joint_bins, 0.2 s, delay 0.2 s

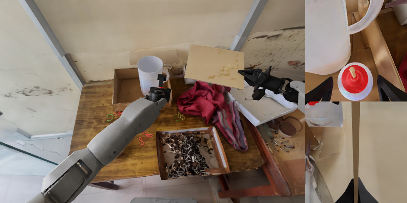R joints -49 -69 75 84 34 39 -33, 634 -313 301, 50 87 0, 0 0 100, 4. L joints 26 22 -48 -87 60 36 -41, 676 27 103, 71 -13 -69, -18 -98 0, 59. Torso joints -217. Base. Head 0 57. Camera 161 60 783, 55 2 -83, 1 -100 -2

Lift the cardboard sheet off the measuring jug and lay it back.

128 128 128 128 128 128 128 0 125 131 131 115 132 132 120 176 128 128 128 128 128 128
